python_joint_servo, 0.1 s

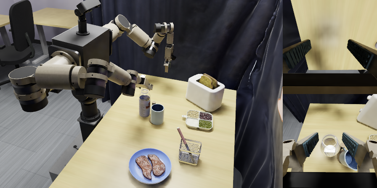R joints 8 101 134 71 5 15 -87, 329 101 211, -3 71 -70, 100 4 0, 53. L joints -138 -67 122 -117 -56 131 -58, 387 442 175, 0 -3 -100, 2 -100 3, 76. Camera 706 -1010 968, -28 78 -56, 94 34 0
right.servo_j([0.147, 1.759, 2.334, 1.233, 0.090, 0.264, -1.515])
right.gripper.move(0.053)
left.servo_j([-2.404, -1.166, 2.136, -2.034, -0.969, 2.284, -1.010])
left.gripper.move(0.076)

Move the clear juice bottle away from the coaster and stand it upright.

right.servo_j([0.121, 1.760, 2.334, 1.232, 0.083, 0.248, -1.529])
right.gripper.move(0.054)
